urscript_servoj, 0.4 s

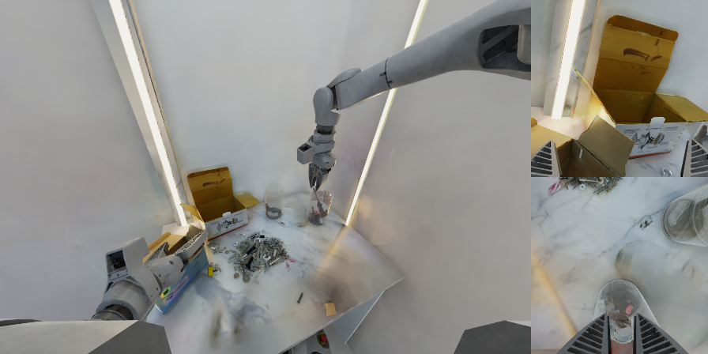R joints 59 -27 -140 -88 38 -12 64, 440 -182 229, 11 -6 -99, 89 45 8, 23. L joints 142 -17 -10 -168 -18 30 -10, 211 268 188, 93 2 -37, 14 -94 30, 119. Base. Camera -119 24 603, 86 0 -51, 0 -100 0
servoj([1.0383, -0.4711, -2.4416, -1.5392, 0.6591, -0.2165, 1.1101]) # right
rq_move(207) # right
servoj([2.4820, -0.3041, -0.1823, -2.9319, -0.3112, 0.5315, -0.1827]) # left
rq_move(3) # left
set_base([0.000, 0.000, 0.0000])

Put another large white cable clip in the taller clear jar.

servoj([1.0297, -0.4750, -2.5041, -1.4625, 0.6423, -0.0906, 1.1061]) # right
rq_move(216) # right
set_base([0.000, 0.000, -0.0007])
